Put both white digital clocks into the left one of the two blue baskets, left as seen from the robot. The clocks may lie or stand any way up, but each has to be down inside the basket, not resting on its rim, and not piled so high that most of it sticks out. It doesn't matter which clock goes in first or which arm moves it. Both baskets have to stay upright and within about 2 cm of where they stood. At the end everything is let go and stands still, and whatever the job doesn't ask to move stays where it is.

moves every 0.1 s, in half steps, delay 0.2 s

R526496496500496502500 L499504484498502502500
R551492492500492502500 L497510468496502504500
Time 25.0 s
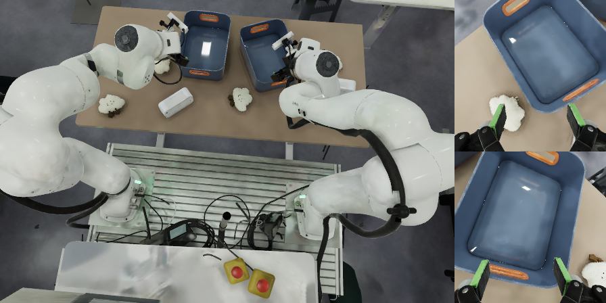C574 R557749408483585550582484555082e599640283 L455741419525584548579511440082e393638296

R574490484500478506500 L495514443485508509500
R572488480497468508500 L493514433477512514500
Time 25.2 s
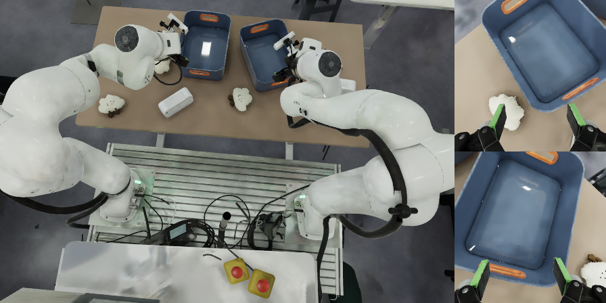C574 R561749408482585550581484557082e601640282 L454742418524585547579511439082e393638295

R584490481495458512500 L494514429471516516500
R594488483495454512500 L493514431472516518500
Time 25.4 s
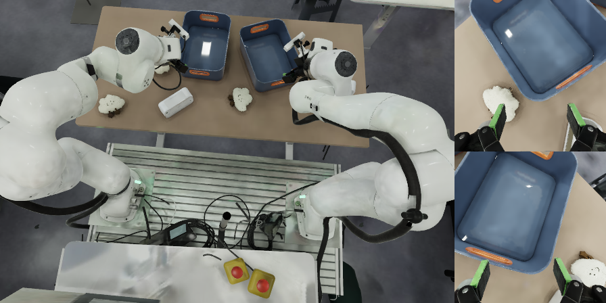C574 R568748407476585548576485563082e608641279 L454744411522589541576510436082e391639292

R602492480495450514500 L492520427472516518500
R608498481495448514500 L494516427472514520500
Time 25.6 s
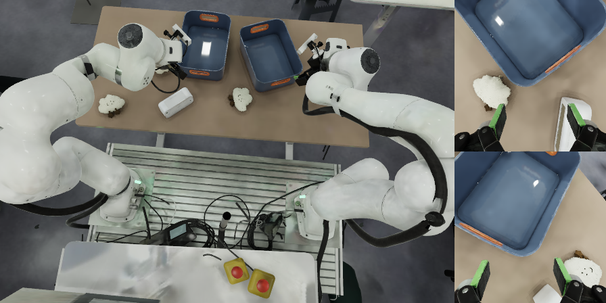C574 R578747405467584542566489575082e618643276 L453746404518594530572508431082e389639290

R612508481493446511500 L494516427472514520500
R610514483491446509500 L494516429472514522500
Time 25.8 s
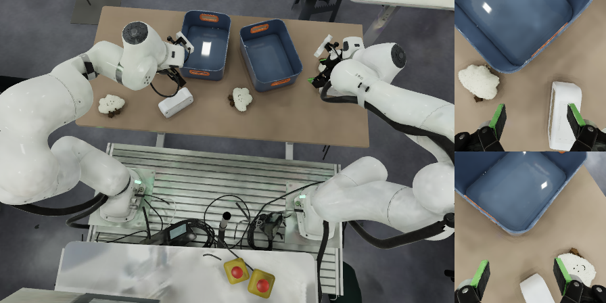C574 R589746402456583534551492586082e627646273 L452749396513597519567505426082e389639289

R599522486491458507500 L495516437481510516500
R593524489494472504500 L496514448487506511500
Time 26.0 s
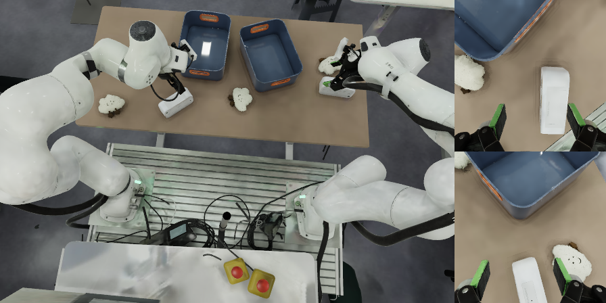C574 R601747400447582522534496594082e633648275 L451750388507599508563502422082e389639289

R549514494498486502500 L496508472496504504500
R512504497 L497502488
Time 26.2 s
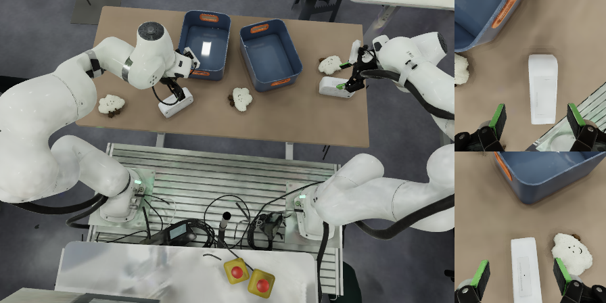C574 R611750398443581513521499598082e635649280 L451752382501600501560500420082e389639290

R492500501
hold
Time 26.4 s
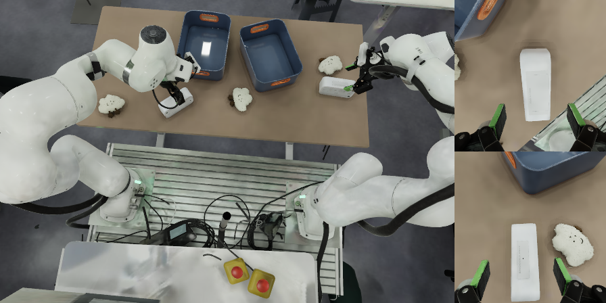C574 R616751397442581510517500599082e635649282 L450753379500600500559500420082e388639289

hold
hold
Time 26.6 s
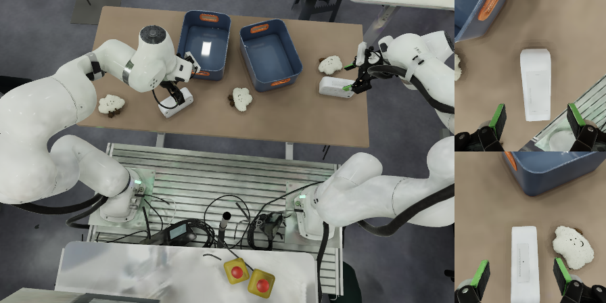C574 R615751397442581510517500599082e635649282 L451753379500600500559500419082e388640289

hold
R500526504 L500526500
R498554506 L500552498500498500500
R496568506500498500490 L502568498500498500490
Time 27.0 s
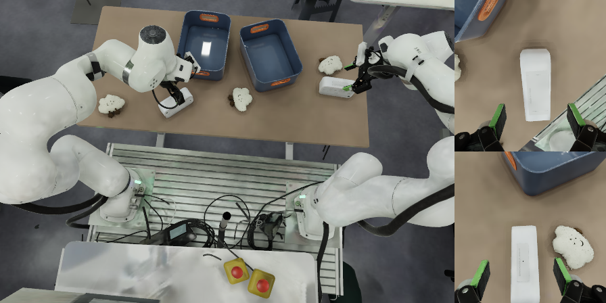C574 R615751397442581510517500599082e635649283 L450753379500600500559500419082e388639289

R496560506500498500490 L504562502500498500490
R500540506500500500460 L504540502500498500460
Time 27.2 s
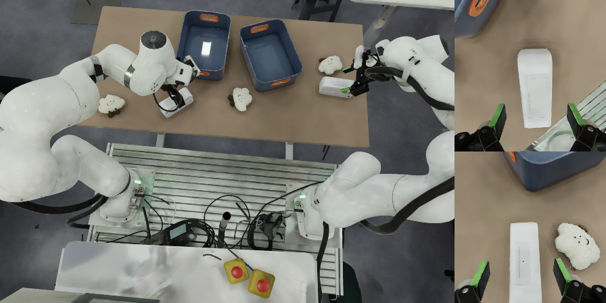C574 R615758398442581509516501599081e635649286 L450759379500600500560500420081e390639291

R500530504502500500460 L502530502500500500460
R498514502502500500460 L502514502500500500460
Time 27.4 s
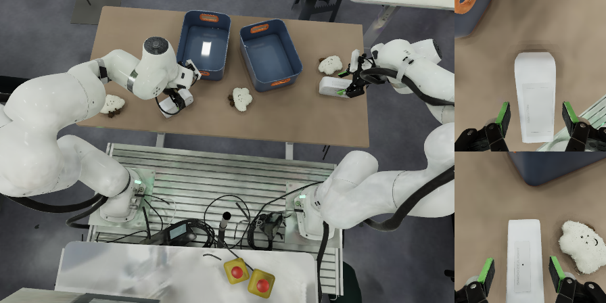C574 R615763398442581509516501599071e636649290 L450765379500600500560500420071e392638295

R500506500500500502460 L502506500500500502460
R500500500500500502460 L502500500500500502460
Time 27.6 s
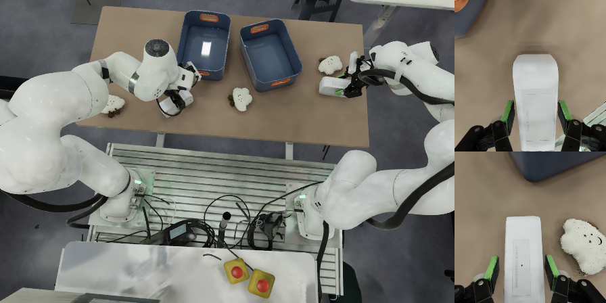C574 R615766398442581509516500599057e636649291 L450768379501600500560500420056e393638296

R498498500500500500460 L500500500500500502460
R498488500500500500460 L500478502500500500460
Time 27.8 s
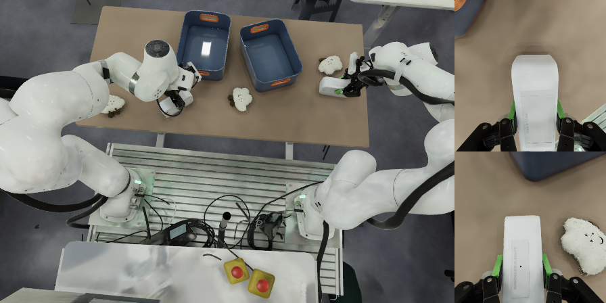C574 R615766398442581509516500599047e636650291 L451768379500600500560500420047e393638297

R498476500500500500460 L500456502500500500460
R500460500 L502416504500506500490
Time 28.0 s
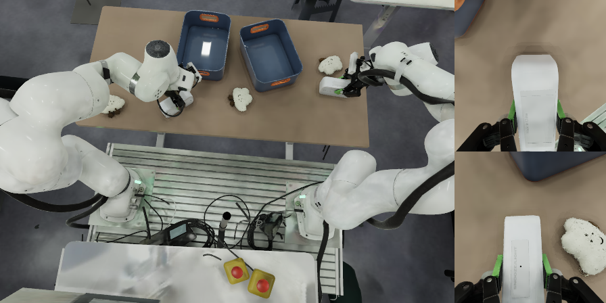C574 R615766398442581509516500599047e636649291 L451768379500600500560500420047e393638296

R500450500 L502396506500510502490
R496436500 L512388527500524502490
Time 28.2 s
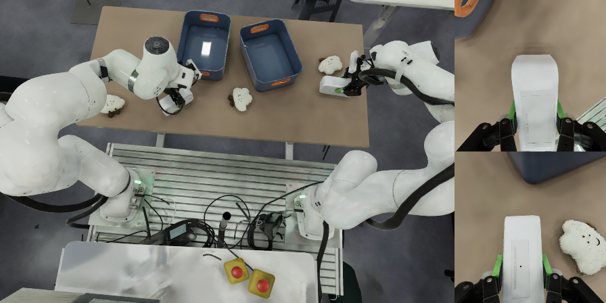C574 R615764398442581509516500599047e636649290 L451764379500600500560500420047e392638295

R494426502 L523392544498536502490
R486422505 L538418575498540500490
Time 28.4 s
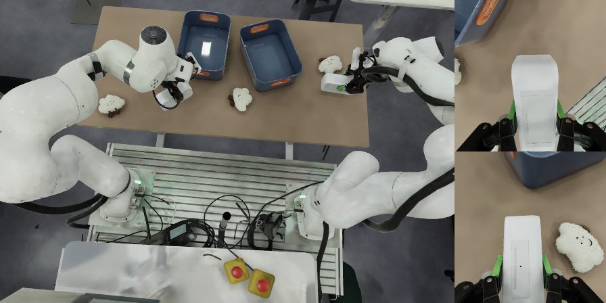C574 R614758399442581509516500599047e635648287 L451751380500600501555501416047e389639290

R477422506 L547438594498540502490
R461430511 L555472609498540502490
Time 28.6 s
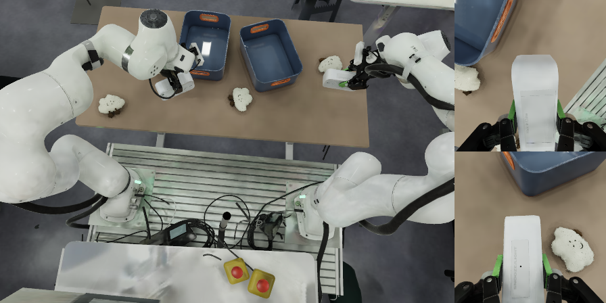C574 R614750399442581509516500599047e634648284 L454740386501600501542500409047e389639291

R453436516 L555486611498540502490
R442452521 L555496615500540500490
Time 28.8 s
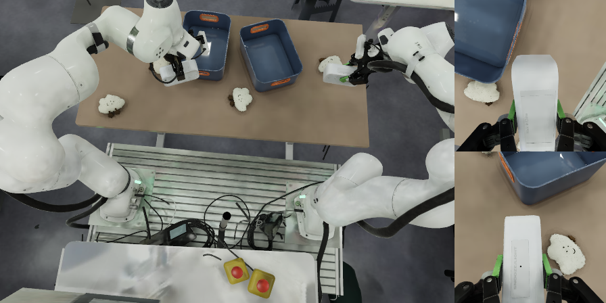C574 R611743400442581509516500599047e634648281 L459735396501600501528500404047e394638300

R436462525 L555496613500540502490
R442476523 L551514594498534502490
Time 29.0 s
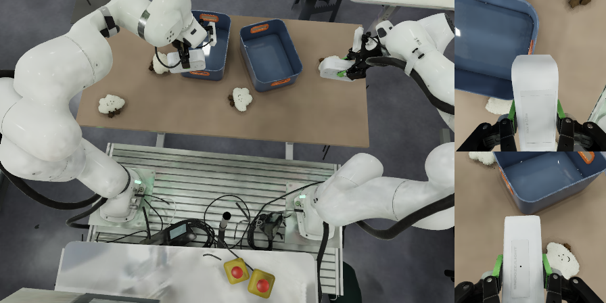C574 R606737402442581509516500599047e634648281 L465734408501600500513500401047e401639311

R450486524500498500490 L544532580498528502490
R475494512 L521526542500514500490
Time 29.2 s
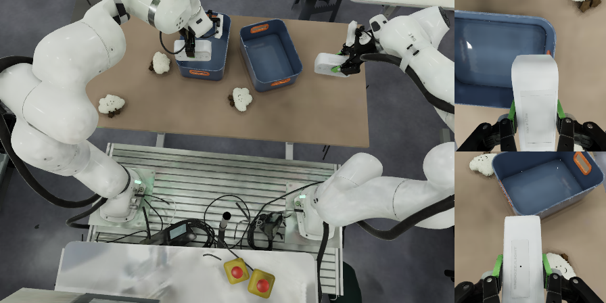C574 R599733404442581509516500599047e632647282 L471735419500600501499501400047e407641320

R492496505 L507502515
R504496500 L498488494
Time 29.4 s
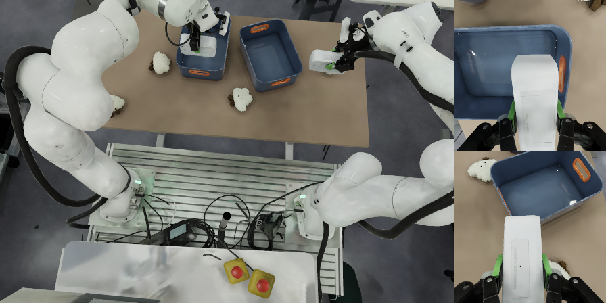C574 R594732406442581508515500599047e631647284 L474739426499600500490500400047e412643327

L498494496
L502504498
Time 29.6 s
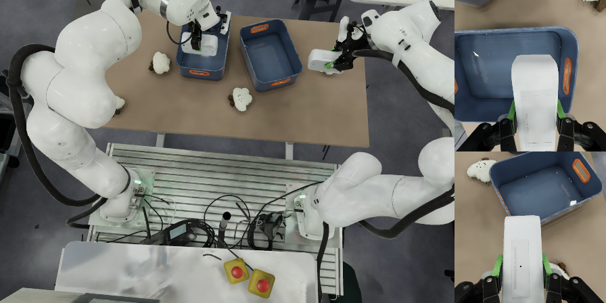C574 R594732407442581509515500599047e631647285 L475738427500600500490500401047e413644328

hold
hold
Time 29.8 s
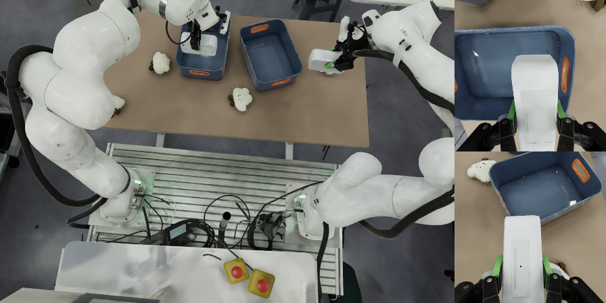C574 R594732407442581509515500599047e631647285 L474738426500600500490500401047e412644327

hold
hold
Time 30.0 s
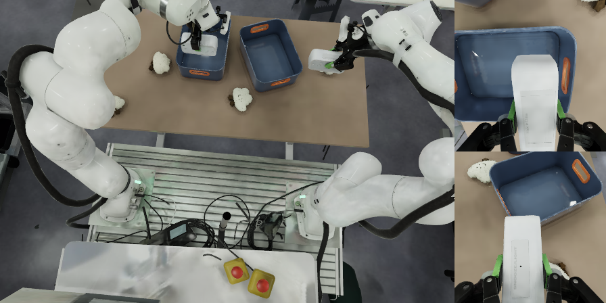C574 R594732407442581509515500599047e631647285 L475738426500600500490500401047e412644328

hold
L503522508
L507544517500502500490
L509574519
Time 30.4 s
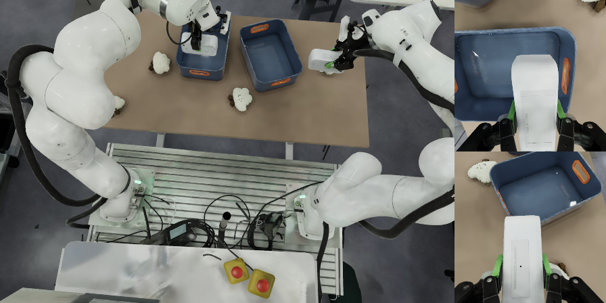C574 R594732407442581508515500599047e631647284 L475739427500600500490500401047e413644328

L505582512
R485500507 L502572502
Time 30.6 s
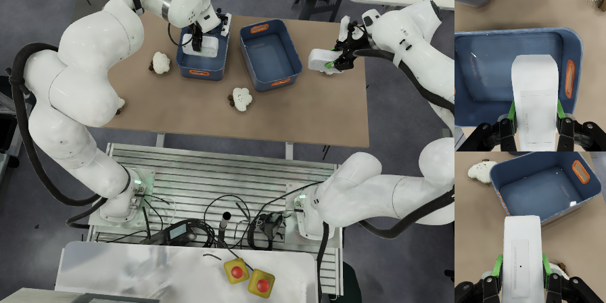C574 R594732407442581508515500599047e631647284 L475744428499600500489500401047e414645330

R469500512 L500562500
R446502524 L500550500
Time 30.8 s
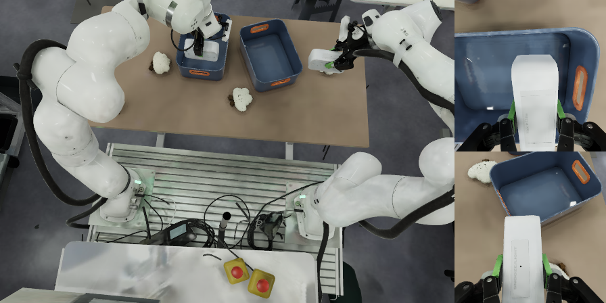C574 R594732407442581508515500599047e631647285 L476753429499600500489500401047e416647333

R433504531 L502546502
R425504536 L502530502
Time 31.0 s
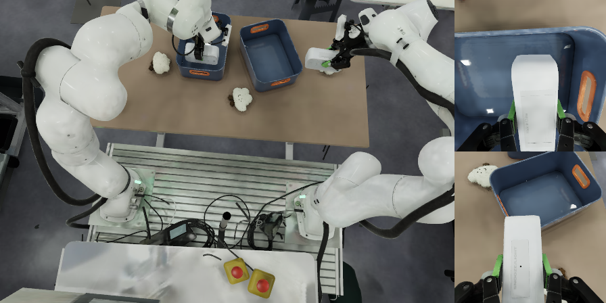C574 R590732408441581508514500599047e630646286 L476759429499600500489500401047e417648334

R425502534 L502520500
R425502534 L500510500500502498522
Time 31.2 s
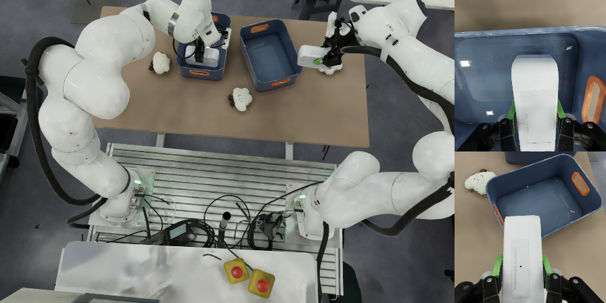C574 R582732411442581508514500599047e627645290 L476763429499600500489500401047e418649336

R425502534 L500508500498502498522
R425502536 L500506500498500498522
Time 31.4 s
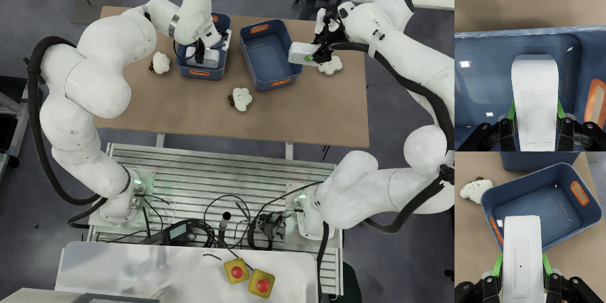C574 R574732414442581508514500599047e623644294 L476764429499600500489500401047e419649336

R425502536 L502502500500500500516
R425502536 L502482500500500500507
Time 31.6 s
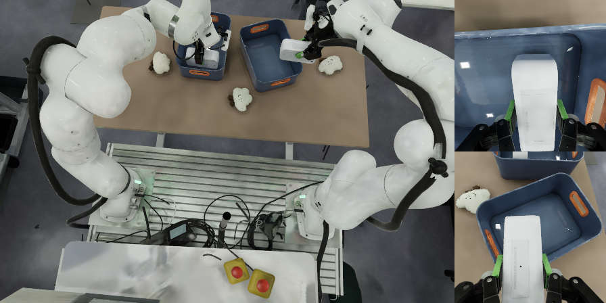C574 R565732417442581508514500599047e617643298 L476765429500600500489500401058e418649336

R427504536 L500464500
R427504536500498500490 L493432493
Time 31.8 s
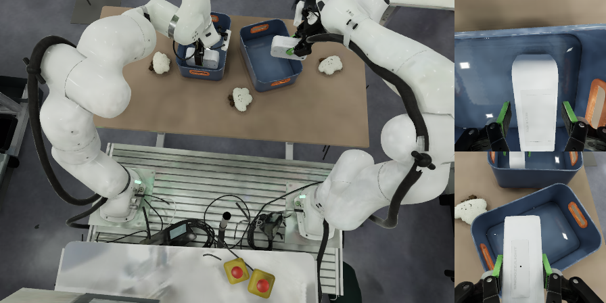C574 R557732421442581508515501599047e610643302 L476764429500600500489500401069e418649336

R425502536 L487414489
R425500536 L462412471500502502513
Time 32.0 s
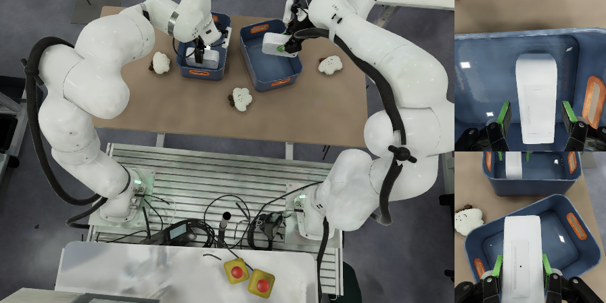C574 R549732424442581508514500599047e601643305 L476760429501600500489500401069e417648335

R425500536 L441420455500502502513
R427500534 L423448436500500500511
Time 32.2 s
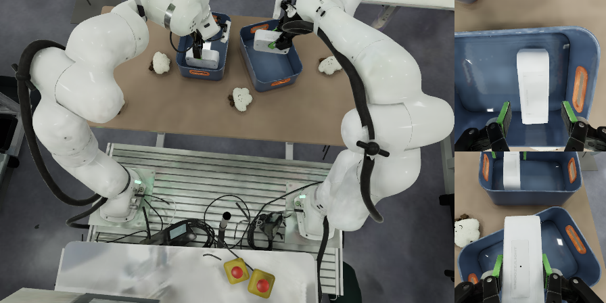C574 R540732428442581508514501599047e590644308 L474750428501600500489500401070e414645331

R429502536 L415468429
R425502534 L410492425
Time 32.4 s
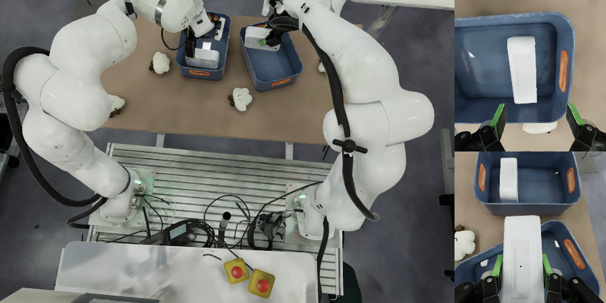C574 R532732431442581508513500599047e582646311 L468742423500600500489500401081e409642324

R425502536 L410500427
R425502536500500500490 L419504433
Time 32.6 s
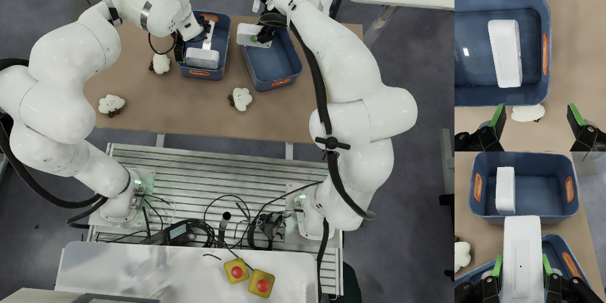C574 R524732434442581508513500599047e575648313 L459739415500600499489499401082e402639315

R427502536 L428504442
R427502536 L462504471
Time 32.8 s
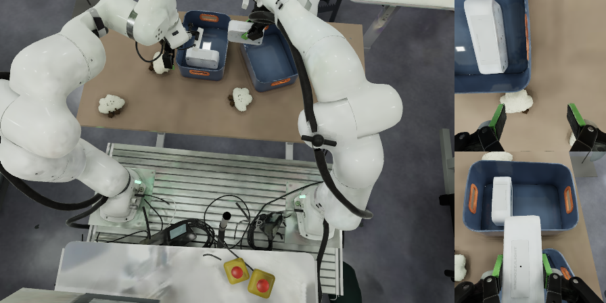C574 R516732437442581508513500599047e570652316 L450739408500600499489500401082e396638306

R425502536 L487504491
R425502538498498498490 L504504504
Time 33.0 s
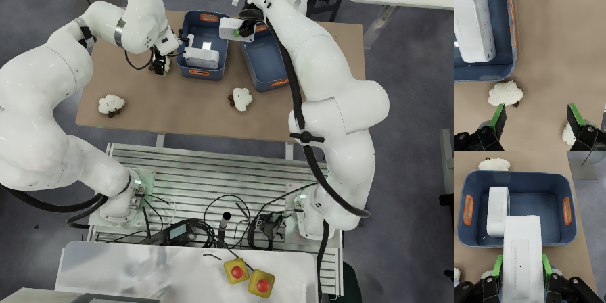C574 R508732441441581508513500599047e565655319 L444739402501600500489500401082e392638300

R425504538 L502504504
R427508538
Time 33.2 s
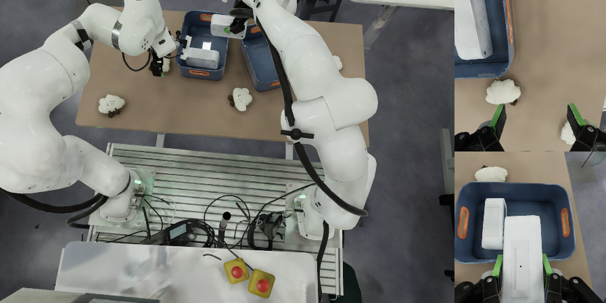C574 R499732444441581507512500599047e561659322 L443739402501600500489500401082e391638299

R427512536
R441524529
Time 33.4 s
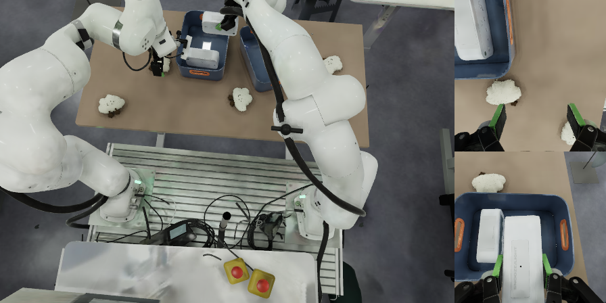C574 R491732447442581506511500599047e557664327 L443739402501600500489500401082e391638299

R456534527
R483524515
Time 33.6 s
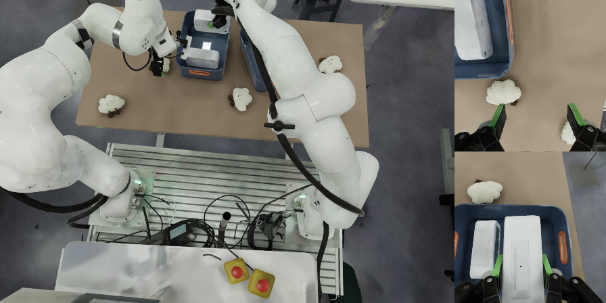C574 R484734450442581506511500599047e555669330 L443739402500600500489500401082e391638299

R497508510
R506496502
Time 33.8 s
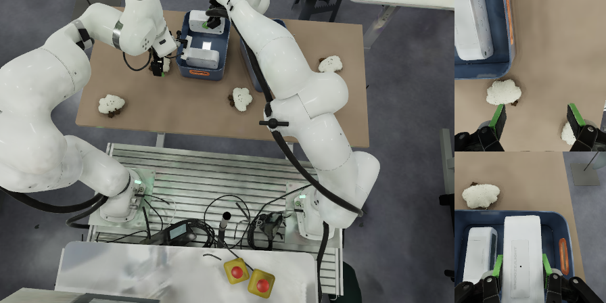C574 R480737452442581506511501599047e553673333 L443739402500600500489500401082e391638299

R506500502
R504506500
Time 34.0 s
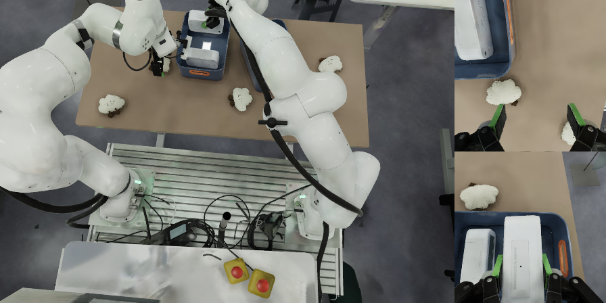C574 R479737452442581506511500599047e553674334 L443739402500600500489500401082e391638299

R504506502
R502504502
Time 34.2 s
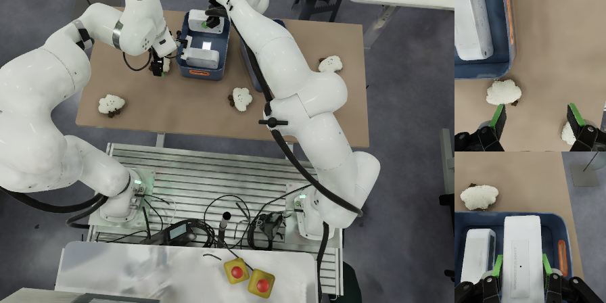C574 R479737452442581506512501599047e553674334 L443739402500600500489500401082e391638299

hold
hold
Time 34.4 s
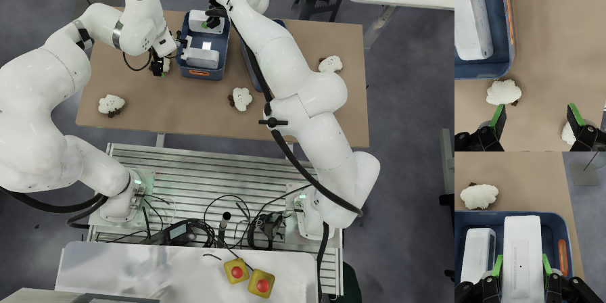C574 R480737452442581506512501599047e553674334 L443739402500600500489500401082e391638299

hold
R492530503
R483562509
R483590509
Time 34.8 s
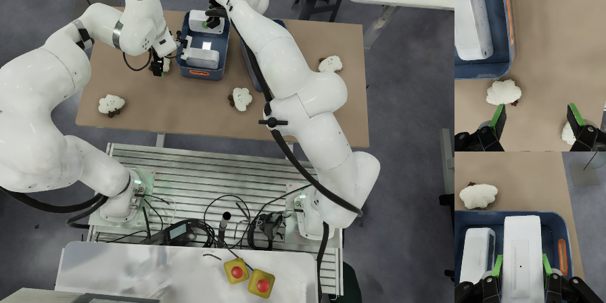C574 R480738453442581506512501599047e553674334 L443739402500600500489500401082e391638299

R492590505
R500570500
